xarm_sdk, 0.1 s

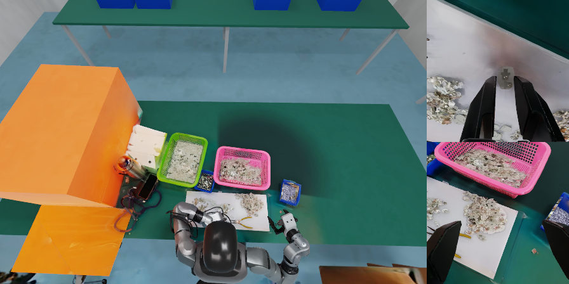R 177 -274 214, 74 32 -59, 40 -92 0, 82. L 149 19 11, -2 0 -100, -38 92 1, 17. Camera 74 36 1164, 46 2 -89, 5 -100 0
right.set_servo_cartesian([176.5, -274.4, 214.3, 179.6, -53.7, 24.0])
right.set_gripper_position(850)
left.set_servo_cartesian([149.0, 19.4, 10.7, 179.5, -1.1, -157.5])
left.set_gripper_position(173)

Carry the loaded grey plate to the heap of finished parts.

right.set_servo_cartesian([176.6, -274.3, 214.4, 179.6, -53.7, 24.1])
left.set_servo_cartesian([149.2, 19.3, 14.4, 179.6, -1.1, -157.3])
left.set_gripper_position(134)
